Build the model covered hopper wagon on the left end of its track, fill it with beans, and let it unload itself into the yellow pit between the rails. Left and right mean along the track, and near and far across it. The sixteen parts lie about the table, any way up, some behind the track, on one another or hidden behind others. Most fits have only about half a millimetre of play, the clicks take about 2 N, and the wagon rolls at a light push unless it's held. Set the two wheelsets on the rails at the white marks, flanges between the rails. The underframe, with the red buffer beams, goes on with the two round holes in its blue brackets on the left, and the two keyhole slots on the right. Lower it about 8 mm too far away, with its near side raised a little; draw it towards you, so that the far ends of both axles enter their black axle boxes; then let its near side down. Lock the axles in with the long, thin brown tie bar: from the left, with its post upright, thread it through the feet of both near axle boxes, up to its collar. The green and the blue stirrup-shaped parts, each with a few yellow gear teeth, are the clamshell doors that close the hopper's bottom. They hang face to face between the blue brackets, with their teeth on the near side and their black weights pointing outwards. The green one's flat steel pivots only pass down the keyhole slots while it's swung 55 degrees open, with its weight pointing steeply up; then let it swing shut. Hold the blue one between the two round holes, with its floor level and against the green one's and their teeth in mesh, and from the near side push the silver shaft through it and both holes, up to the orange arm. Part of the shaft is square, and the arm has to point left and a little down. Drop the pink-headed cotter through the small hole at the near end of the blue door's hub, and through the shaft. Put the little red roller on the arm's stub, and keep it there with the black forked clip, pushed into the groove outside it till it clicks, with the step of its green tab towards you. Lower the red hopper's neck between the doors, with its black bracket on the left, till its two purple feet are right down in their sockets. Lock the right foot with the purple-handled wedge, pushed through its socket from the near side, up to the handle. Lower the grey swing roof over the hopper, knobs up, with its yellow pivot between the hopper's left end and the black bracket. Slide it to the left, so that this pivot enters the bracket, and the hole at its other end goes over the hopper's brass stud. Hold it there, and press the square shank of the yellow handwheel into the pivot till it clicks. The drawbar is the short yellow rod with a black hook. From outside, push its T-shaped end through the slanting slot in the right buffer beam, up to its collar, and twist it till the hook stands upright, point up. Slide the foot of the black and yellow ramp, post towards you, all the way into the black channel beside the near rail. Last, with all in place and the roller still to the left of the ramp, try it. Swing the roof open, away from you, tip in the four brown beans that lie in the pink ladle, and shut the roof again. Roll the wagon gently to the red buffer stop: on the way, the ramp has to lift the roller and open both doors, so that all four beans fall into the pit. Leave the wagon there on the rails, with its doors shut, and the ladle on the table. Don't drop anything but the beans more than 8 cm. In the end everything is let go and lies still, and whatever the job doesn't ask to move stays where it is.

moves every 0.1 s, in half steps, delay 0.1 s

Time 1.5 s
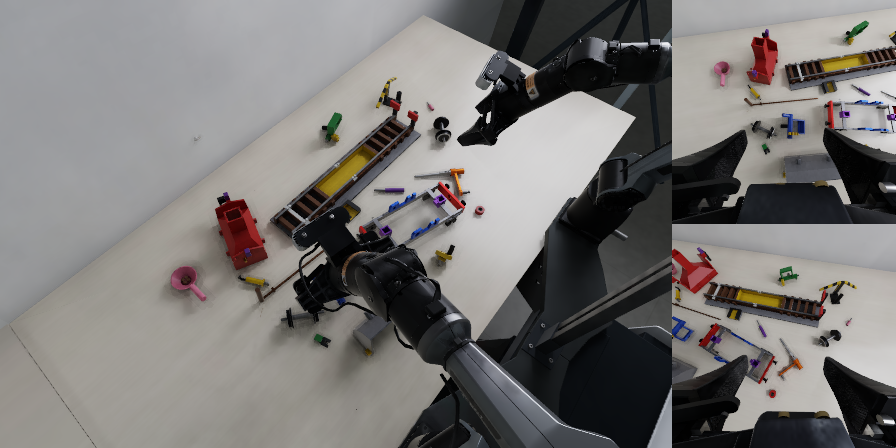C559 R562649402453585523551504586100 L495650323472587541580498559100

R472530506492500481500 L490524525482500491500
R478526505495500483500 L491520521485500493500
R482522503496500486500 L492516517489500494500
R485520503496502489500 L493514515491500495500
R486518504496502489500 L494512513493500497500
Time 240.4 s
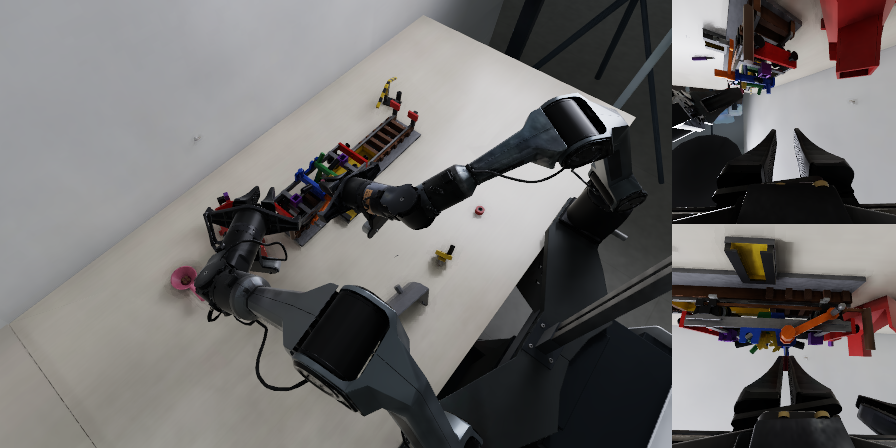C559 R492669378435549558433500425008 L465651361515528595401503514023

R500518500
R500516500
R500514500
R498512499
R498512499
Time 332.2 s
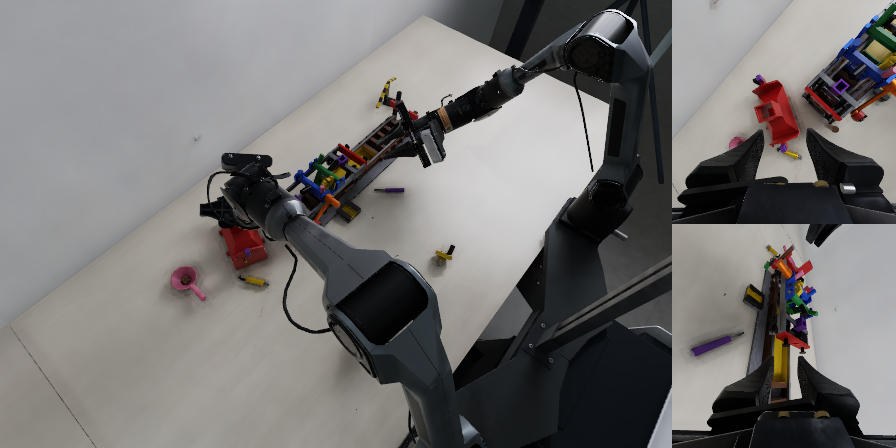C559 R523676408413546482451424544031 L456662354479590537598516514056

L463504508521468486500
L467506507517472488500
L468506508516474490500
L467506507517474491500
L467506507517476491500
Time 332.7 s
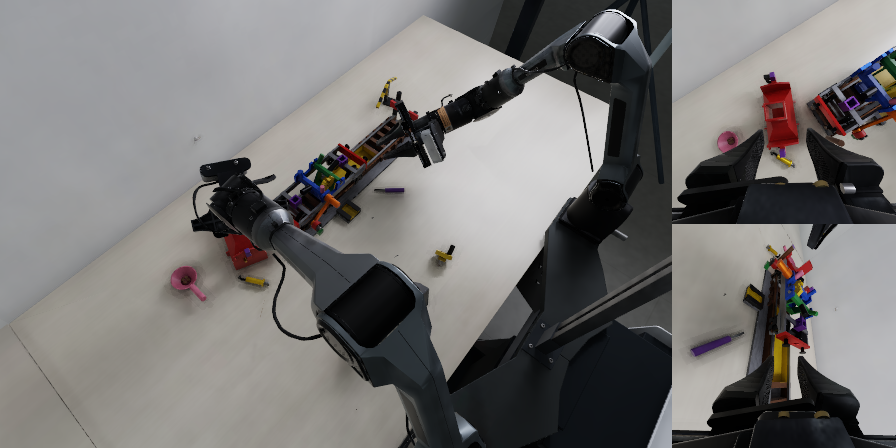C559 R523676408413546482451424544031 L453663354481589541595506530056

L472504506512482494500
L479506504508488496500
L483506502506492499500
L485504503504492501500
L483504502504494501500
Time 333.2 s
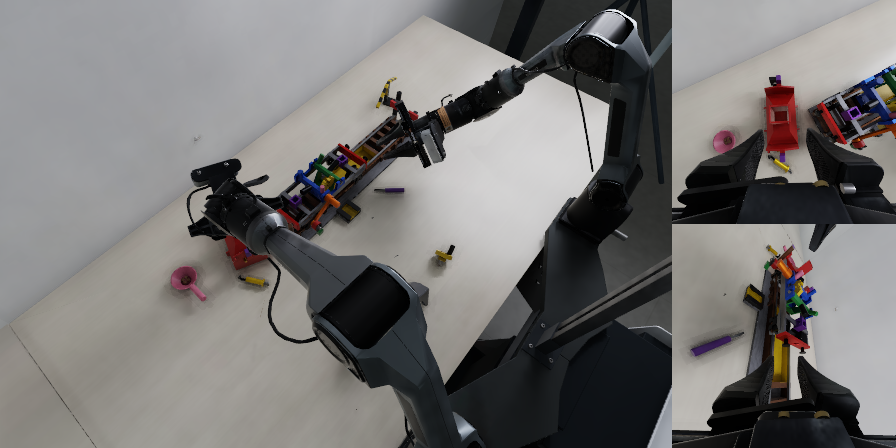C559 R523676408413546482451424544031 L452663355481588544593501537056

L483504502504494501500
L486504502
L492502501
L496500502
hold
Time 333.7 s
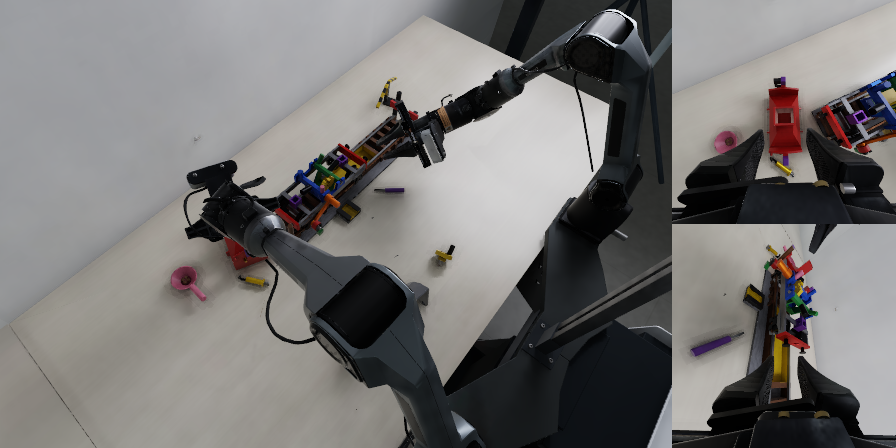C559 R523676408413546482451424544031 L450664355480587545592501539056

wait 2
L496510512
L494522523497500500500
L489530532
L489530532
L496520525
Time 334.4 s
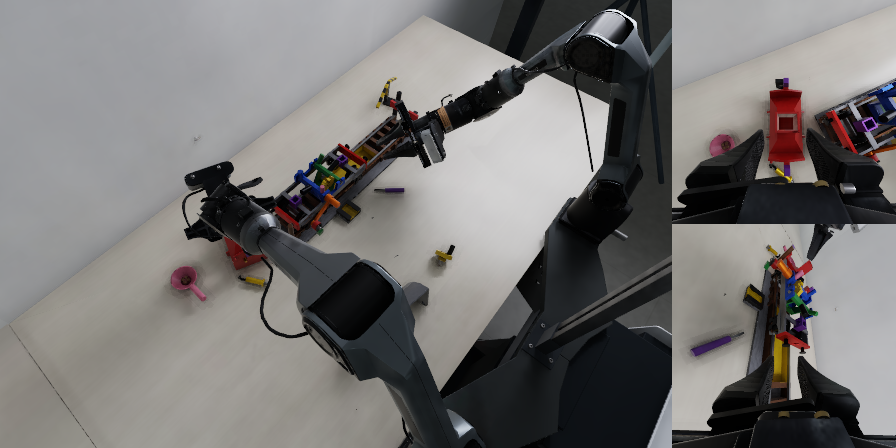C559 R523676408413546482451424544031 L448669358480587544591499541056

L497514520
L498512519
L496512517
L500508513
L500506513
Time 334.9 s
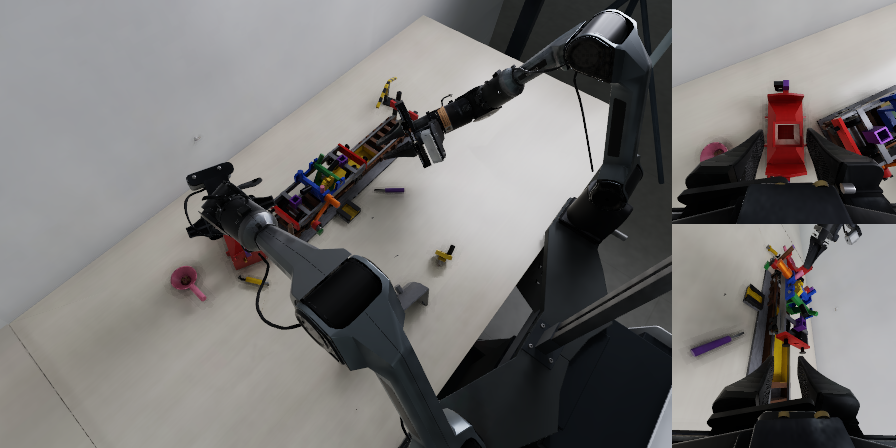C559 R523676408413546482451424544031 L447672361480587544591499542056

L500506513
L499508514
L499510514
L500506510
L501502508
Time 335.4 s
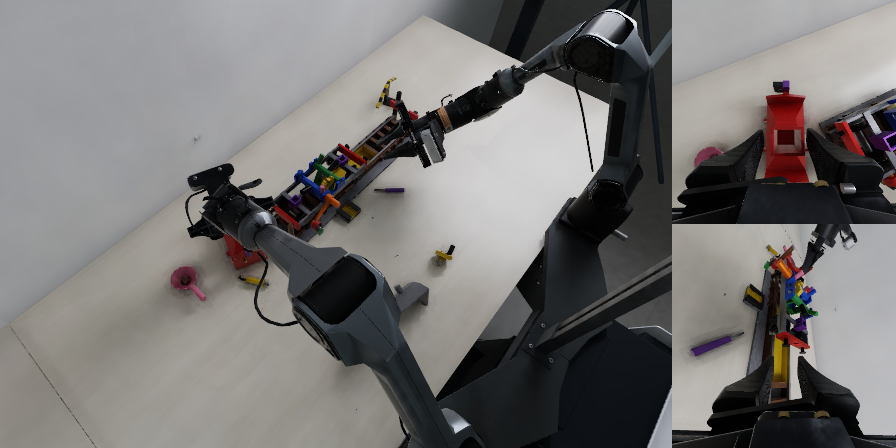C559 R523676408413546482451424544031 L446675362480588544591499542056

L502496507
L502494507
L503494505
L503496505
L502496504
L500496503
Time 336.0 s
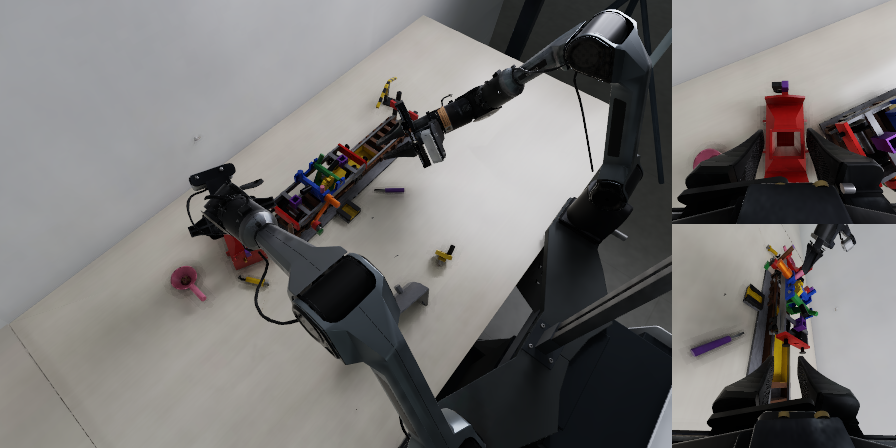C559 R523676408413546482451424544031 L446675363480588544591501540056

hold
hold
hold
hold
L500498500500500500460
L500498500500500500460
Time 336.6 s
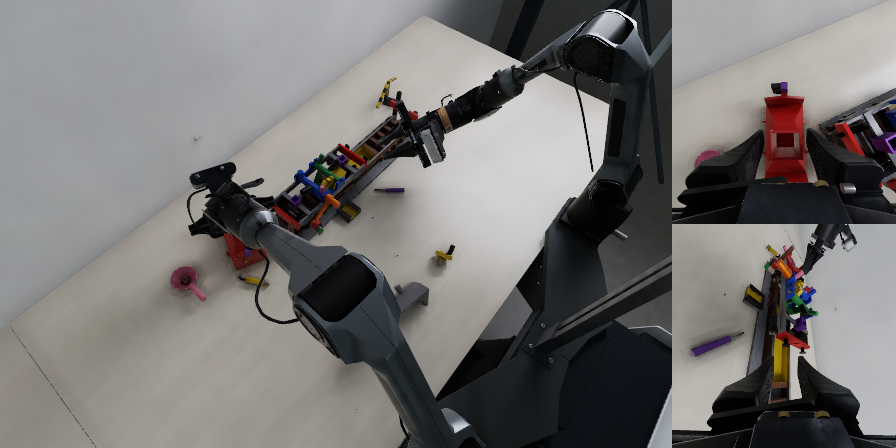C559 R523676408413546482451424544031 L446675363480587544592501540049

L500498500500500500460
L500500500500500500467
L500500500500500500467
L500500500500500500467
L501490498
L502480497
L501460496
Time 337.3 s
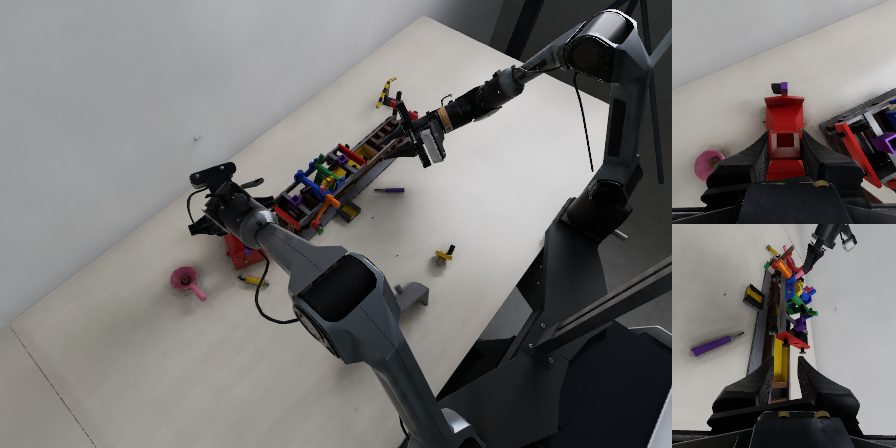C559 R523676408413546482451424544031 L446675363480588544592501540034

L501442496
L501422496
L498408496
L498430496
L500456497
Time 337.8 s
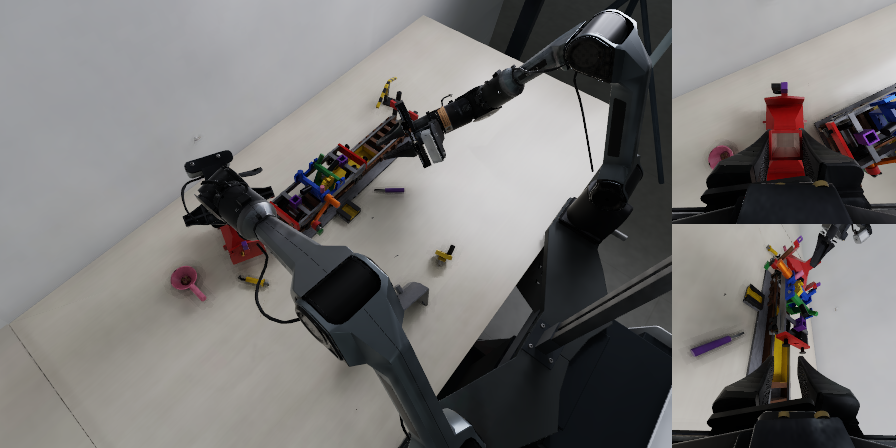C559 R523676408413546482451424544031 L446666363480588543592501539034

L500476497
L500486497
L498486499
L498484499
L498486499
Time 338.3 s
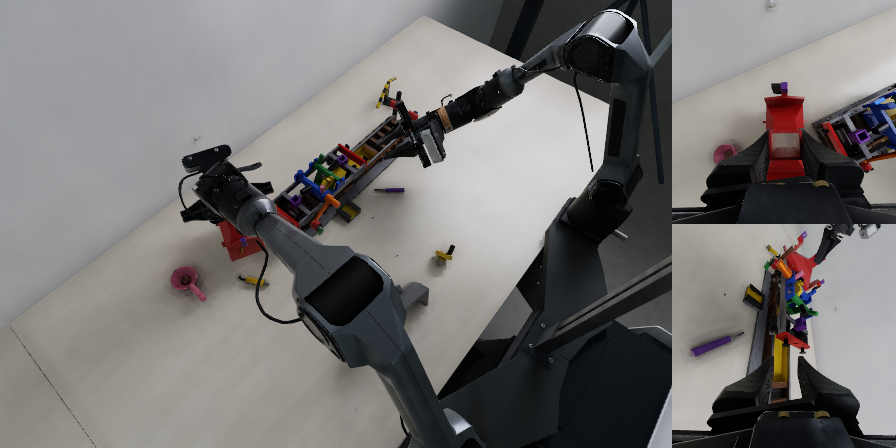C559 R523676408413546482451424544031 L447664362480588543592501540034

L498488499
L499490502
L500496500
hold
hold
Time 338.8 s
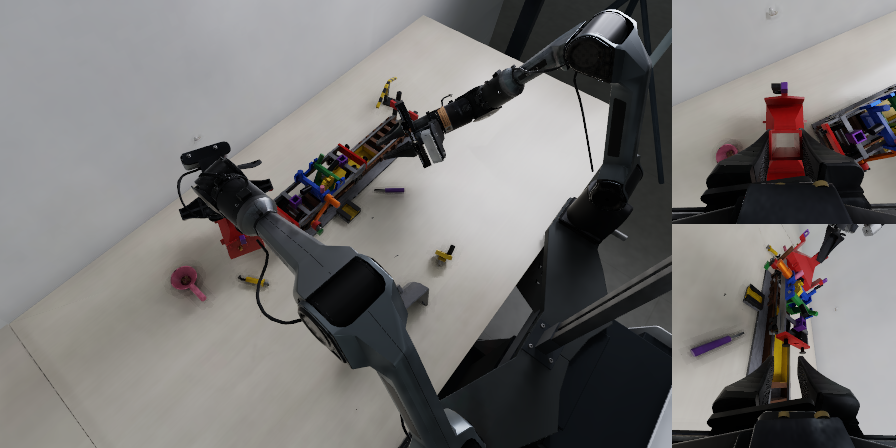C559 R523676408413546482451424544031 L446662363480588544592501540034

hold
hold
R493464467497504507519 L529466502505506494490
R487426433493508515519 L557430505510510490490
R488402409488510518510 L583406505518514487490
R493394403484512520500 L593396505522516485490
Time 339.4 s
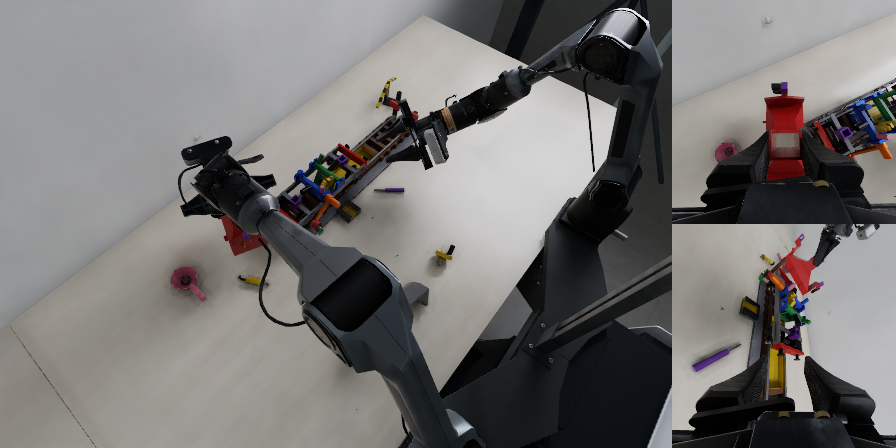C559 R522666399410540483457423548050 L452653362484586548593497538034

R511400403481514518500 L603402508524518483490
R522406405476516517500 L606412508522518482490
R537414406470516515500 L612418507523518480490
R548420408469516513500 L612420507525518479490
R554436423468514511500 L603432508523518480490
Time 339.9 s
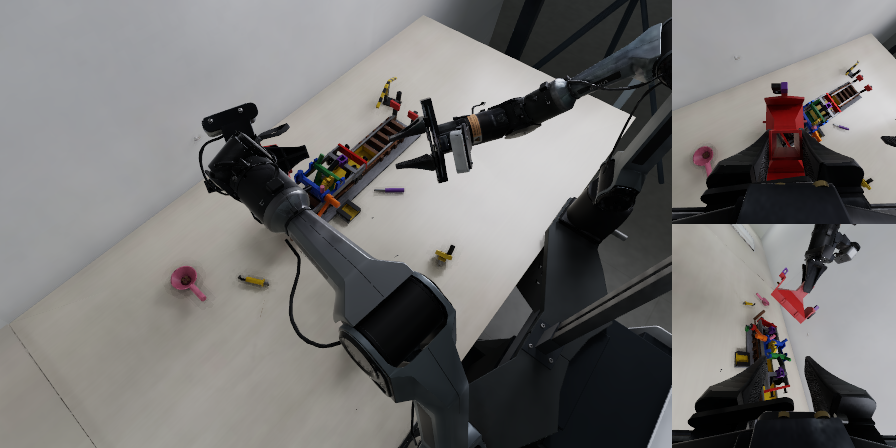C559 R526647380404526486471426560050 L469634363496578562595483528034

R556452437470512509500 L592442507521516483490
R555464447469510506500 L583452508518514484490
R539478464478506503500 L562470506513512487490
R543484468476506501500 L563470507514512488490
R553486466473504502500 L572468506518512487490
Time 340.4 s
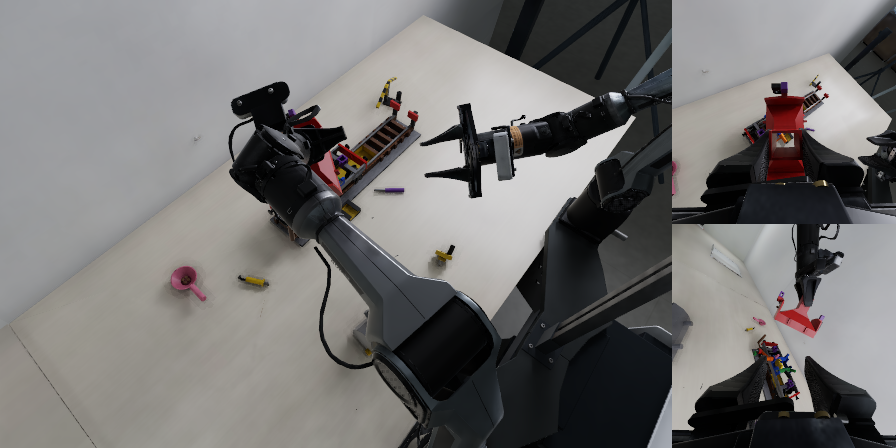C559 R537636368402516488480436575050 L485622364508569572594471517034

R564486459469504501500 L581462508520514485490
R544492474477504500500 L585458509522514485490
R519500489488504498500 L587460510524514483490
R503504500 L587464510524512483490
R500506500 L587470510524512483490
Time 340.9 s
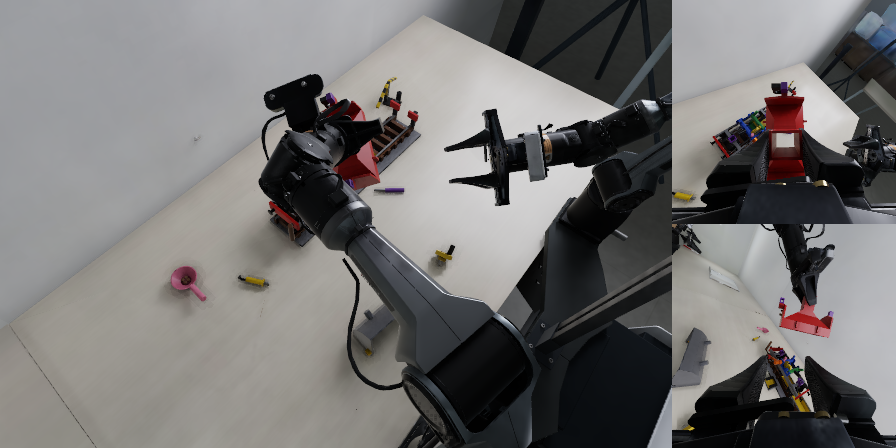C559 R546633363401512489484448584050 L502614364522557579592460503034

R500506497 L587472510525512484490
R500506497 L582476509522512485490
R500504497 L559482509517510488490
L549492509516508490490
L542498508513506490490
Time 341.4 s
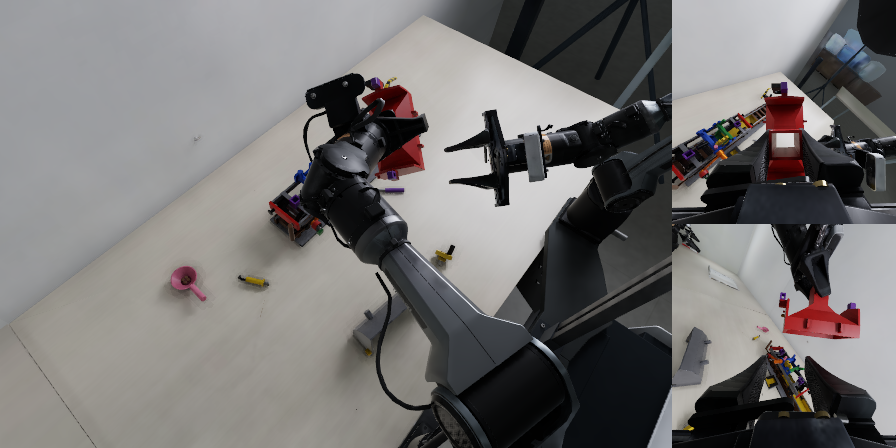C559 R546634363401513489484448584050 L517610364533545583588453491034

L539502506513506490490
L535502505510506490490
L529500505509504492490
L523500506508504493490
L522500505508502493490
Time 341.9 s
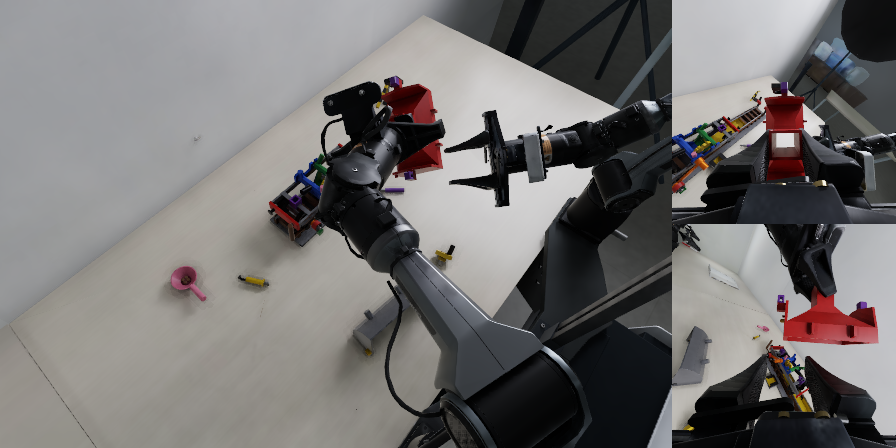C559 R546634363402513489484448584050 L523611365537538585586451485034

L522500505508502493490
L522500505507504495490
L519500505507504495490
L512500504504502495490
L507500503
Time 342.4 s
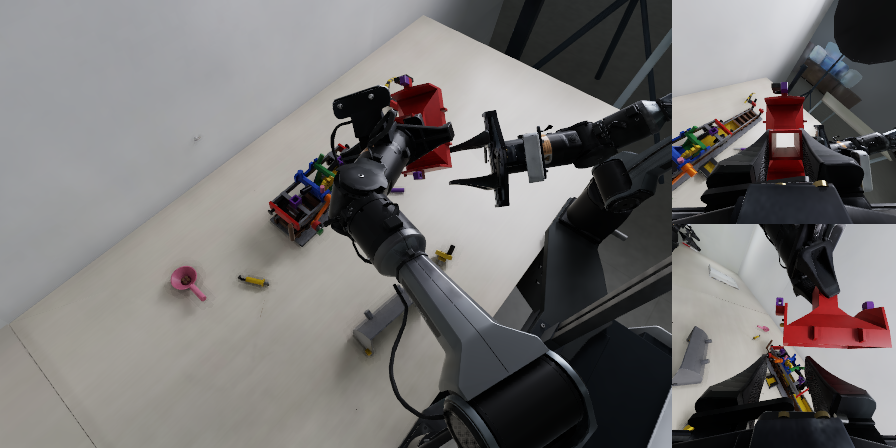C559 R546634363402513489483448584050 L526611365539535585585450482034

L505498504
L505498504
L505500504
L503500502
hold
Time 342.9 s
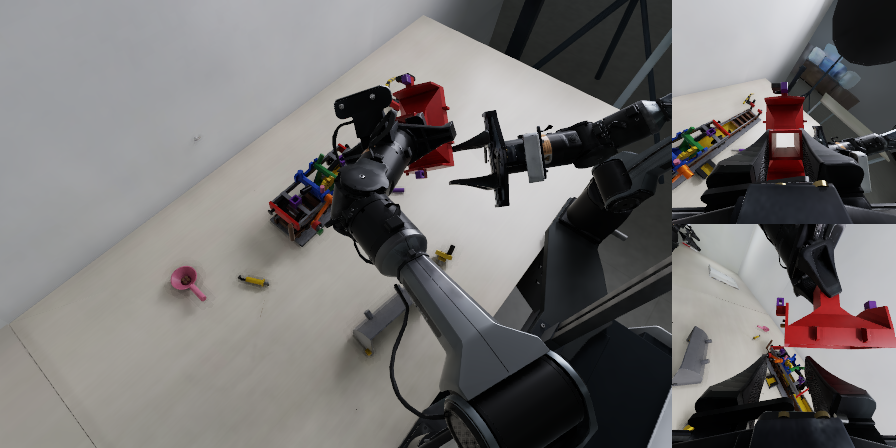C559 R546634363402513489483448584050 L527610365539534586584449481034

hold
hold
hold
hold
R486498499500500500471
R471498498500500500471
